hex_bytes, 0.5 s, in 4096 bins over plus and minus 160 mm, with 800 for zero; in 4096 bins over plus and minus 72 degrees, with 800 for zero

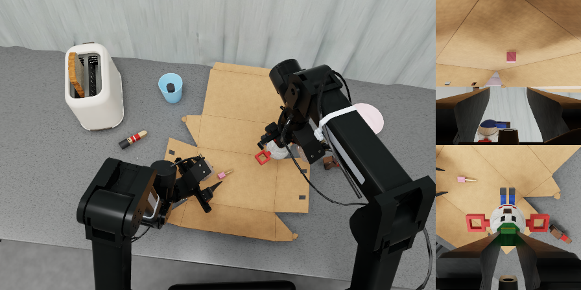R 162 728 335, -2 100 4, 82 0 57, 18. L -4 891 289, 75 48 46, -52 0 85, 49. Camera 956, 1 92 40, 100 -1 0

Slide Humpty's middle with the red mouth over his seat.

800800800800800800FFF2FD6418607A7670810682
